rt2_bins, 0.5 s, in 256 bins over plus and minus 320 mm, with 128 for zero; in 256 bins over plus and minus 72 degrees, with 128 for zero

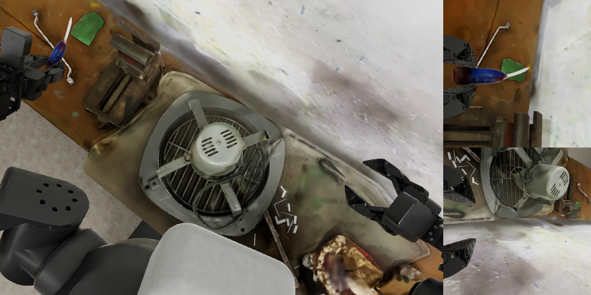R 411 -119 303, 21 66 -72, 95 3 30, 52. L 227 609 162, 57 30 -76, 28 -95 -16, 27. Camera 164 32 1105, 15 12 -98, 61 -79 0

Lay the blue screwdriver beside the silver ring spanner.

0 128 128 128 128 128 128 108 106 141 96 118 118 186 255
